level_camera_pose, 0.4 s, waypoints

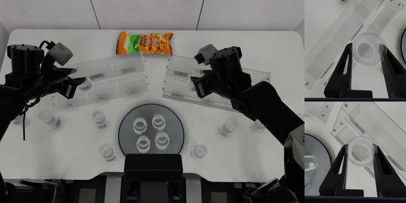R 133 675 338, -38 72 58, 85 2 53, 34. L -219 653 330, 45 70 55, 78 -2 -62, 38. Camera 865, -1 93 36, 100 1 0
R533669335462572558585502553034 L445663332545570555578498438038

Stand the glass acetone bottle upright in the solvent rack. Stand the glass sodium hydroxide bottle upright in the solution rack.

R526663351490571570599502512020 L449663349551571549571498430020
